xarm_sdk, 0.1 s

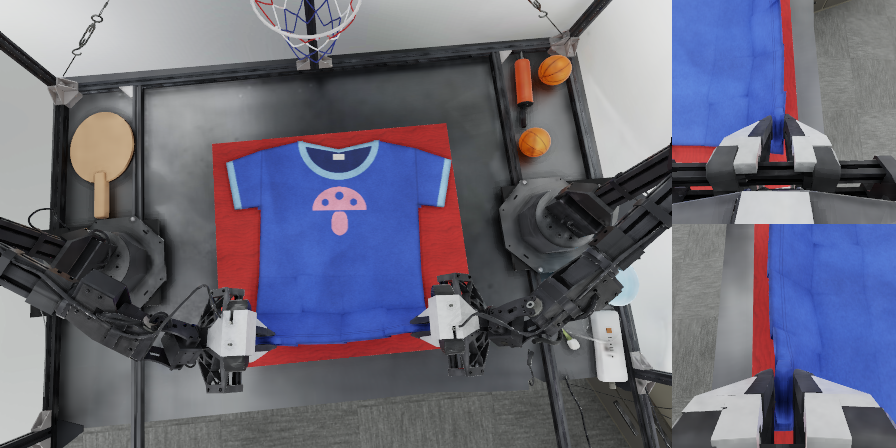R -178 -122 194, -5 63 -77, 99 -5 -11, 11. L -174 124 200, -13 -63 -77, -99 5 13, 12. Camera -127 9 938, 18 -2 -98, -9 -100 0
right.set_servo_cartesian([-177.7, -122.4, 194.1, -172.2, -38.8, 82.3])
right.set_gripper_position(116)
left.set_servo_cartesian([-173.9, 123.7, 200.2, 170.3, -38.9, -86.6])
left.set_gripper_position(123)

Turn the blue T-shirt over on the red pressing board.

right.set_servo_cartesian([-169.9, -122.3, 270.7, -163.3, -38.1, 77.7])
right.set_gripper_position(0)
left.set_servo_cartesian([-167.6, 122.6, 271.9, 162.9, -37.6, -79.4])
left.set_gripper_position(0)
